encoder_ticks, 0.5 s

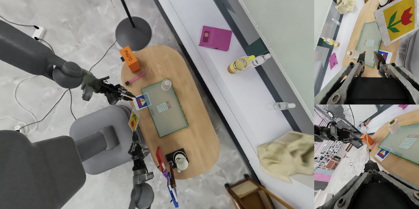R joints -54 31 -32 103 62 -4 -28, 247 -5 202, 13 92 -38, 72 -35 -60, 3. L joints 80 -14 8 -125 -2 13 -2, 311 177 219, 57 -46 -68, -82 -27 -50, 25. Camera 411 54 841, 2 6 -100, 93 -37 0
1435,2404,1687,3220,2755,2005,1730,3,2954,1887,2135,626,2031,2193,2023,25

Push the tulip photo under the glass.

1559,2419,1686,3212,2581,1893,1669,0,2840,1843,2112,693,1928,2135,2265,26
